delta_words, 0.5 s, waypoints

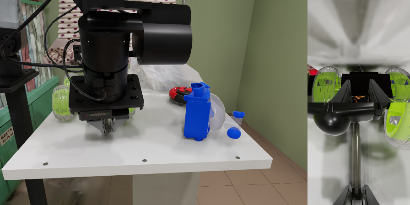R -76 173 337, -12 89 45, 97 0 25, 14. L -165 153 593, 19 71 -68, 96 1 29, 21. Camera 195, 1 36 93, 100 -3 0

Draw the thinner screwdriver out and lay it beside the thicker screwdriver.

R left 3 down 2 away 2 tipaway 0 close 14 L right 0 tipaway 0 close 1
